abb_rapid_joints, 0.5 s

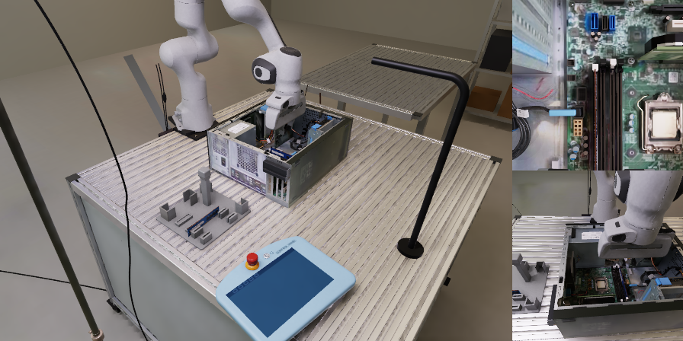R joints 8 9 9 -141 -3 150 48, 458 147 153, 0 0 -100, 29 -96 0, 26. Camera 1346 -593 742, -69 47 -56, 56 83 1
MoveAbsJ [7.9,9.3,9.4,-141.3,-2.9,150.5,48.2], vmax, fine, tool0;
g_MoveTo 26.3;

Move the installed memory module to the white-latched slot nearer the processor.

MoveAbsJ [10.0,22.3,6.4,-139.3,-8.0,161.5,52.0], vmax, fine, tool0;
g_MoveTo 28.0;
